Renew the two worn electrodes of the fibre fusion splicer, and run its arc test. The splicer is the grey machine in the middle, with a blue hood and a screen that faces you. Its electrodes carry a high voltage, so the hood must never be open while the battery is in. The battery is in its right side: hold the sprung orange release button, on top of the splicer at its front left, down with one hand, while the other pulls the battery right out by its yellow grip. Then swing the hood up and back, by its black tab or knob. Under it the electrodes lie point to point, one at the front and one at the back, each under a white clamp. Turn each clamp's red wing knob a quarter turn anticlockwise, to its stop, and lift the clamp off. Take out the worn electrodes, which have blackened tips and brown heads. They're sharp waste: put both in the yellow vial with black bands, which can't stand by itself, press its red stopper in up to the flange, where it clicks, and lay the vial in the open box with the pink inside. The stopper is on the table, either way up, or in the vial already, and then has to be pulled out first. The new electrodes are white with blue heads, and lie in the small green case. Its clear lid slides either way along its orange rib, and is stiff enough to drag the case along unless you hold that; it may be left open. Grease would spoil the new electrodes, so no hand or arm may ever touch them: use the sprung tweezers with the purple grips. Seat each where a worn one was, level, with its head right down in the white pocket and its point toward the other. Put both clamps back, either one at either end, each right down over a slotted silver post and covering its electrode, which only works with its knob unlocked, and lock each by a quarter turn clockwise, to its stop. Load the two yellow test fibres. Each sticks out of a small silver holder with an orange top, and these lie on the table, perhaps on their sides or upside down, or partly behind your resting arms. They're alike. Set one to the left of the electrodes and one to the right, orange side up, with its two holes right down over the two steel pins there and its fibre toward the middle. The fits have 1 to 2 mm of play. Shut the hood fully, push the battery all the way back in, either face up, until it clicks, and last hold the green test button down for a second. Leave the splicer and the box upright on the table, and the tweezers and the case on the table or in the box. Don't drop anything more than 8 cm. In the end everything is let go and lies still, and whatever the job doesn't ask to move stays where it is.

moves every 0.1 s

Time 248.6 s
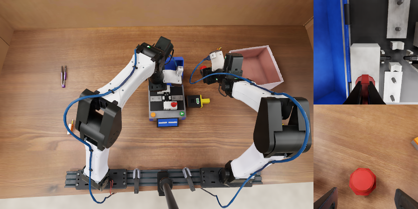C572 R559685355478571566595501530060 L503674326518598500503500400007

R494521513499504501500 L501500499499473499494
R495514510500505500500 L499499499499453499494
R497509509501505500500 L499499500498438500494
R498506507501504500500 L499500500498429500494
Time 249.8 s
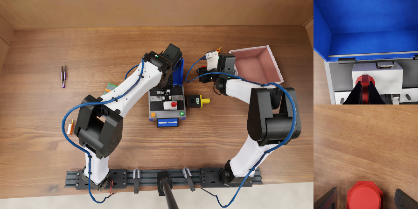C572 R557691359480572567596502527060 L504674325503599516600497499007

L502499499501493501494
L502499499501496502494
L502499498500497502494
L502499499
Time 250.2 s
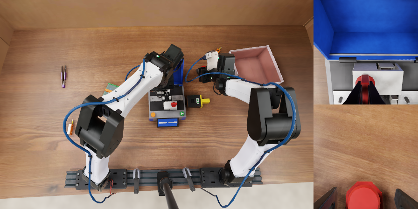C572 R557691359481572567596502526060 L504674325501599517600498504007

L502499500
hold
L502499500
L502499500
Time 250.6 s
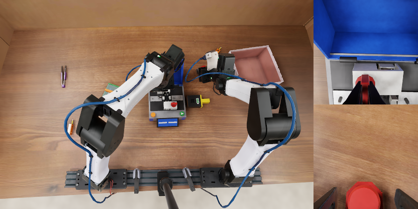C572 R557691359481572567596502526060 L504674325500599517600499505007

hold
hold
hold
R500499500500500500468 L501491500502501498494
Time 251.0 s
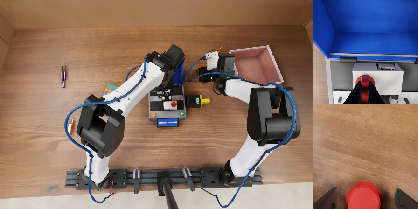C572 R557691360480572567596502526052 L504674325500599517600499505007

R500500500500500500468 L502483500503501497494
R500495501501500500485 L501479500503501498494
R500492501502500500494 L501475500503501498494
R500487502503500500495 L502465501503501497494
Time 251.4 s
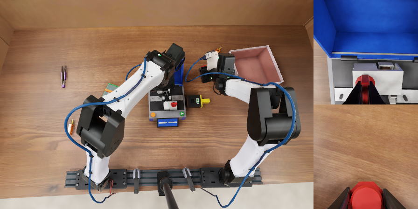C572 R557691360481572567596502526034 L504672325499599517600500505007

R500483502503500500495 L501458501503501497494
R500480502503500500505 L489443509503498497494
R500476502503500500500 L475431520504495497494
R500466502503500500500 L453445538506492498494
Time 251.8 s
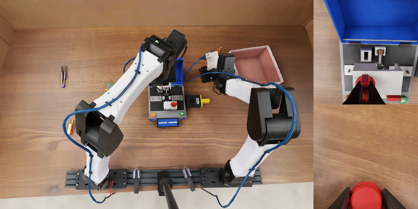C572 R557691359481573566596502526034 L502654326502599516600497506007

R500457503504500500500 L432470552505490499494
R497447485498509498500 L418496554500490503494
R494443465490517496500 L418505551498492503494
R491455446481527496500 L422509549500493502494
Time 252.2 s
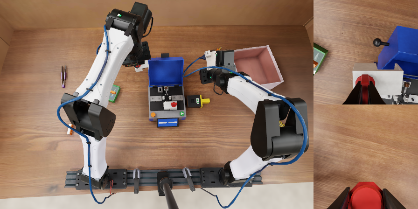C572 R554682349487583554598503519034 L479651343499599516598498521007

R495468441477536496500 L423510548501494502494
R498484435473543499500 L429526542500494502494
R499492432473546501500 L436543538500494502494
R496491433474548506500 L454559525499494502494
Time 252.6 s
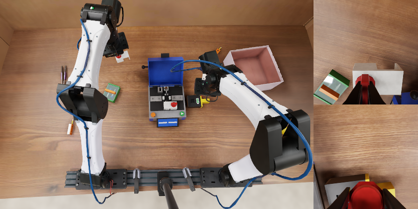C572 R550681322505598517599498484034 L458661358497598518595498531007

R492492433475548510500 L467569512497494503494
R487493432475548516500 L478566499495495503494
R481495427475547521500 L483554496496495502494
R480503422473546525500 L485539495498496502494
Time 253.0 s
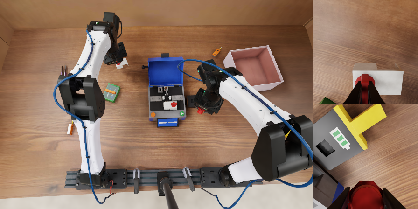C572 R547681301494599489582498443034 L455680361496599516594498534007

R479508420472545528500 L486530495498496502494
R483516437478536525500 L486521495498497502494
R485522454484527520500 L486516497499497502494
R489520473491516514500 L486514497499497502494
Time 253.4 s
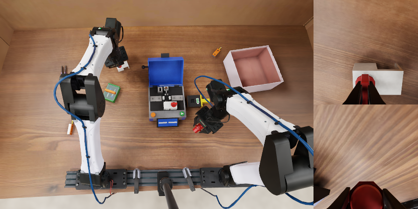C572 R543688283467591476559500419034 L455686361496599515594498535007

R494517481493510508500 L486513496498497502494
R497513487495506505500 L486510496498497502494
R500512487495504503500 L485509497499498502494
R502510486494503502500 L486508497499498502494
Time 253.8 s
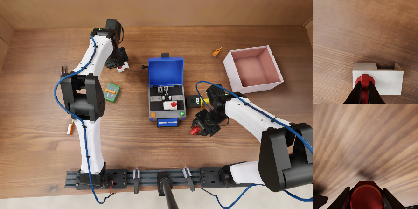C572 R541692282462590477555502416034 L455687360496599515594499535007

R503508488495503501500 L486507496499498502494
R503506488495503501500 L485507496499498502494
R503504488496502501500 L486506496499498502494
R503503488496502501500 L486506495498498502494
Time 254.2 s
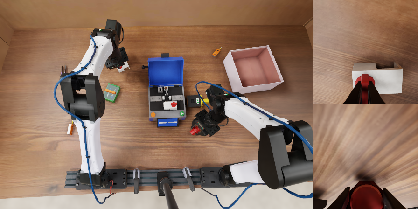C572 R541693282462589477555501416034 L455687361496599516594498535007

R503503488496502501500 L486506496498498502494
R503503488496502501500 L486506496498498502494
R502502491497502501500 L486506496498498502494
R500500495 L486506496498498502494
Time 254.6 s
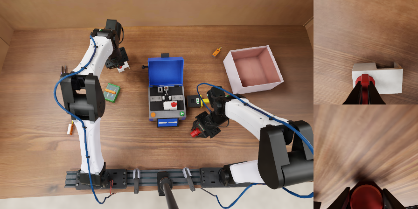C572 R541694280461588475553499415034 L455687361496599516594498535007

R501500496 L486506496498498502494
R501500498 L486506496498498502494
L486506496498498502494
L486506496498498502494
L486506496498498502494
L486506496498498502494
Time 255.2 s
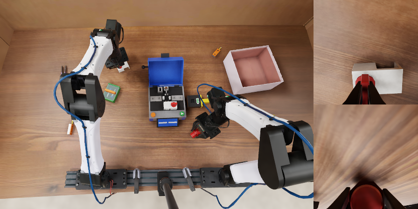C572 R541694279460588474553499415034 L455687361496599516594498535007

L486506496498498502494
L486506496498498502494
R500500501500500500527 L486506496498498502494
R500500501500500500527 L486506496498498502494
